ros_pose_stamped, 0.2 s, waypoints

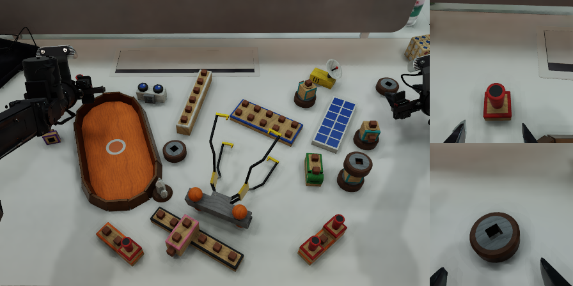R 654 -432 37, 82 26 -50, 31 -95 1, 73. L 664 341 62, 86 8 -51, 9 -100 0, 44. Camera -1 3 698, 61 1 -79, 0 -100 -2
right_pose: {position: {x: 0.6537, y: -0.4322, z: 0.0374}, orientation: {x: -0.856, y: -0.137, z: -0.492, w: 0.075}}
right_gripper: {position: 0.0734}
left_pose: {position: {x: 0.6641, y: 0.3413, z: 0.0622}, orientation: {x: -0.867, y: -0.038, z: -0.496, w: 0.023}}
left_gripper: {position: 0.0435}

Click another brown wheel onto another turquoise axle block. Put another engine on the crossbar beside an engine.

right_pose: {position: {x: 0.6716, y: -0.4277, z: 0.0307}, orientation: {x: -0.855, y: -0.137, z: -0.495, w: 0.073}}
right_gripper: {position: 0.0744}
left_pose: {position: {x: 0.6825, y: 0.3426, z: 0.0554}, orientation: {x: -0.865, y: -0.037, z: -0.500, w: 0.021}}
left_gripper: {position: 0.0428}
